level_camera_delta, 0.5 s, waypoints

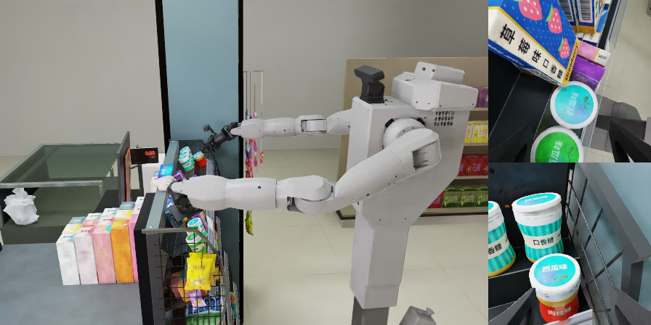R -216 738 2247, -78 58 22, 19 -11 97, 61. L -199 728 1416, 6 75 66, 83 -40 38, 65. Base. Camera 846, 0 34 94, 100 0 0

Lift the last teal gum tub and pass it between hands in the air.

R474461484489515486441 L500500500500500500501 B500500499
